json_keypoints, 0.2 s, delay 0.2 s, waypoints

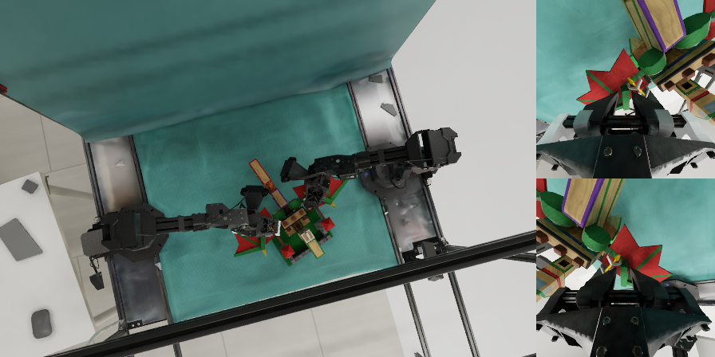R -33 -171 170, -32 3 -95, 80 -54 -28, 27. L -105 33 171, -25 -20 -95, -28 -92 27, 27. Camera -94 22 1495, 12 -4 -99, -24 -97 1
{"right": {"points": [5.3, -174.0, 283.6, -52.0, -158.0, 176.7, -14.2, -183.4, 163.2]}, "left": {"points": [-75.4, 57.6, 284.7, -111.4, 11.4, 177.4, -98.4, 54.6, 164.7]}}

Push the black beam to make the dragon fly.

{"right": {"points": [9.0, -176.4, 292.7, -48.6, -159.0, 186.1, -10.5, -184.9, 172.2]}, "left": {"points": [-74.9, 58.8, 295.6, -111.4, 12.9, 188.2, -97.7, 56.9, 175.4]}}
